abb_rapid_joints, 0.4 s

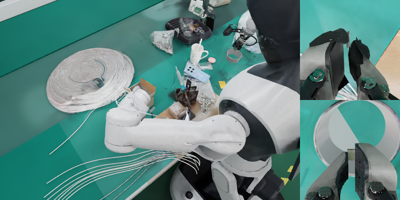R joints 1 -17 -18 -66 -2 -19 54, 425 -555 91, 19 5 -98, 26 -97 0, 6. L joints -19 -39 48 -102 -55 43 -24, 357 296 74, 1 1 -100, 31 -95 -1, 1. Camera -81 568 1106, 44 -34 -83, -62 -78 0
T_ROB_R: MoveAbsJ [1.3,-17.5,-17.6,-66.1,-2.2,-19.1,54.5], vmax, fine, tool0;
T_ROB_R: g_MoveTo 5.6;
T_ROB_L: MoveAbsJ [-18.6,-39.2,47.7,-102.4,-55.4,42.7,-24.3], vmax, fine, tool0;
T_ROB_L: g_MoveTo 1.0;

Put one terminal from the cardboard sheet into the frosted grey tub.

T_ROB_R: MoveAbsJ [-5.0,-27.5,-20.0,-53.8,-0.1,-20.9,54.3], vmax, fine, tool0;
T_ROB_R: g_MoveTo 0.0;
T_ROB_L: MoveAbsJ [-1.5,-38.9,27.4,-115.2,-113.4,52.0,35.5], vmax, fine, tool0;
T_ROB_L: g_MoveTo 0.0;
